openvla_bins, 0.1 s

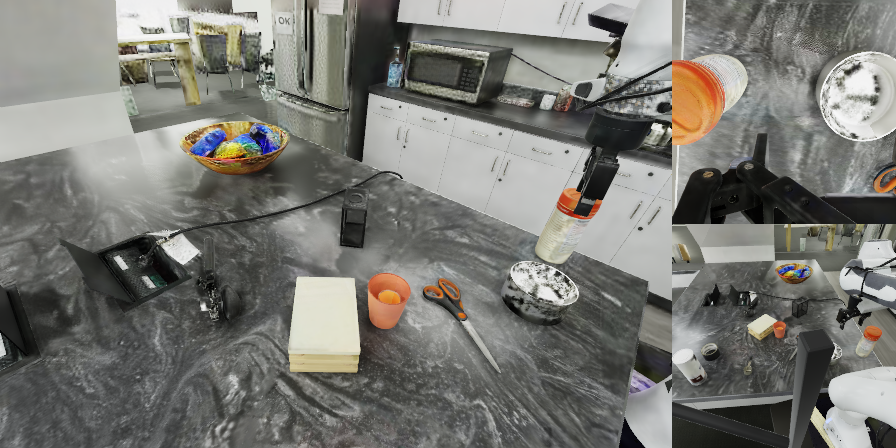R 448 -38 591, 2 82 58, -55 49 -68, 88. Camera 496, 4 -82 -57

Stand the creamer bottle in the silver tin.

135 123 135 127 127 129 255
